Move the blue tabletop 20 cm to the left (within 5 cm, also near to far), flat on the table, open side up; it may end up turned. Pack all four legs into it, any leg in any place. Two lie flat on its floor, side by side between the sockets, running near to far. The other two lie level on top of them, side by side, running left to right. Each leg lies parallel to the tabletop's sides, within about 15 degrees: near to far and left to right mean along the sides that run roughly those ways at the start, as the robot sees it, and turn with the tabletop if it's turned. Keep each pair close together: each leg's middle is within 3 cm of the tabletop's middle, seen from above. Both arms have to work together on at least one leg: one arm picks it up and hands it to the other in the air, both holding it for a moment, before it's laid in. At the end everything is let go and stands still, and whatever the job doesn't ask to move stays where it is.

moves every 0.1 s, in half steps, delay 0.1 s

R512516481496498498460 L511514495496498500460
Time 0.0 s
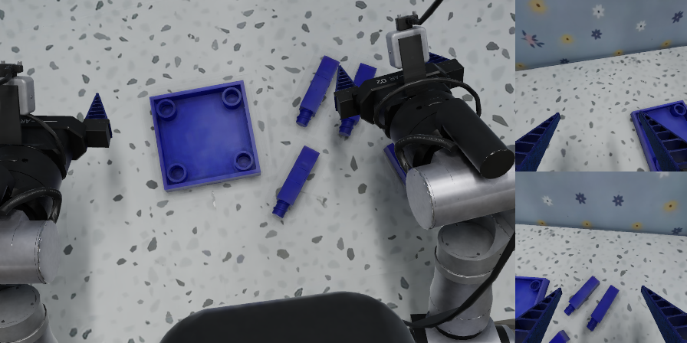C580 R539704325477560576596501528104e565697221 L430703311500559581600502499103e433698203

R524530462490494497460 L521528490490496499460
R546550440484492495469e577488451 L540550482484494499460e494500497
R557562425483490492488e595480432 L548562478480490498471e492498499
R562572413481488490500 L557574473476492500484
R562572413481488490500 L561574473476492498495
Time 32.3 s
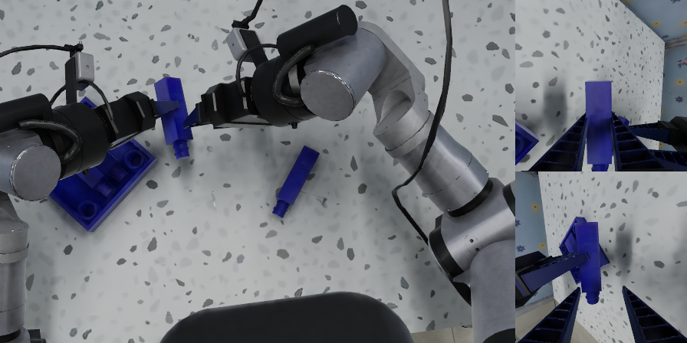C580 R480722303437578506578562511058e569679260 L464726312555571545574434515029e416689220

R562530456498528462500 L454508474497540532490
R561534453494530461500 L448508475499542534490
R562534456490532461500 L450510473501542534490
R560534457487532463500 L448508473505542535490
R556532457485532464500 L449508469507542535490
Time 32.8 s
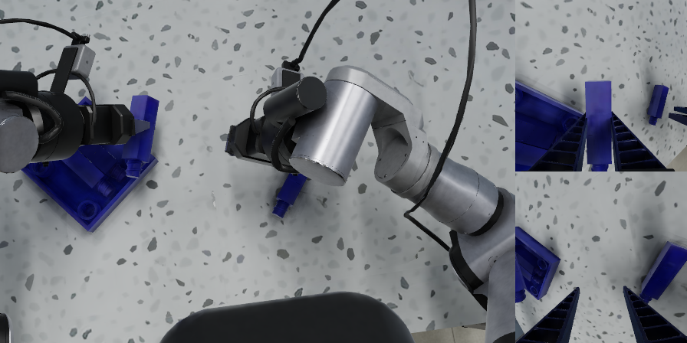C580 R498732292473595512593529480058e573680258 L451728304543586525590461481029e407681226

R554532459483530466500 L450510471509542533490
R554530461481530468500e494484520 L450514471513542533490
R543524470484526476500e504478524 L450516471515542532490
R536518483488518481500 L453520469516542528490e461480466
R517510490493508491500 L462518478514532521490e467484467
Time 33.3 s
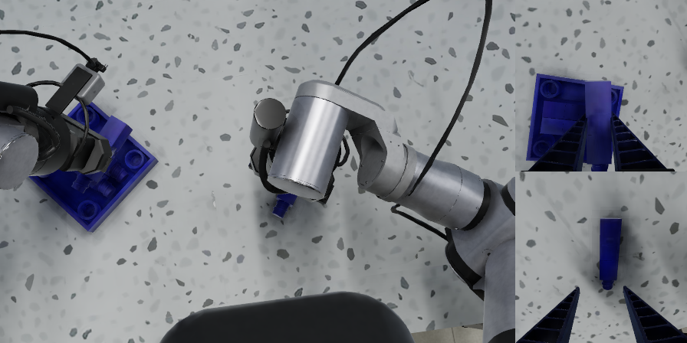C580 R511739283500600501589500454058e571678260 L438731297526594523581492442029e400676224

L472516481513524515490
Re510480517 L487508491507512507490
Re510480517 L494504495
R502500504
R498500502
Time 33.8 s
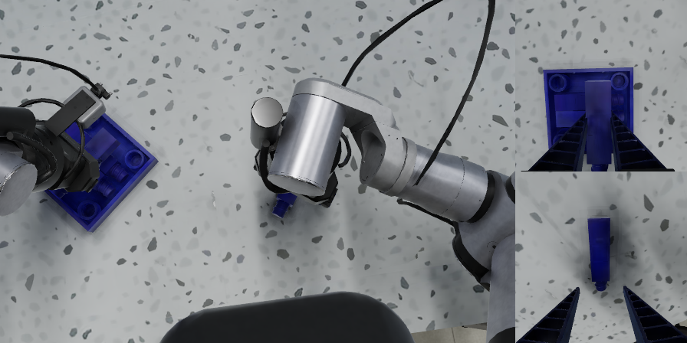C580 R512739283500600500588500453058e572676262 L435733295522594525575500434029e396674219

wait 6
R498520498 L504518500
R498540498 L506538501
R501554492 L506542497
R501558494e504498500 L502534496
R501550494e506494505 L500522498
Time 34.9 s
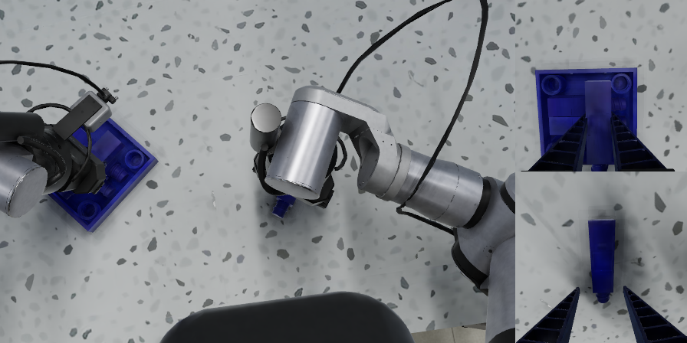C580 R510749282499600500589501454058e572677261 L435740295522594526575501434029e397676218

R508538501 L500514498
R504518500500500498460 L500506500500500500514
R500506496500502500460 L500502500498500500505
R498502498500500500471
R500502498500500500486
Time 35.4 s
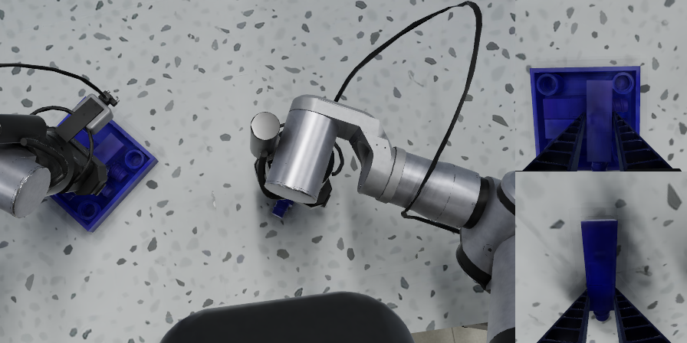C580 R511753283500600500588500453030e572677261 L435742295522594526575500434036e398677218

R500502498500500500486
R500502498500500500486
hold
R498472500 L495476493
R496440502 L489450485
R485428515 L483438486
R478432518e488458541 L485442485
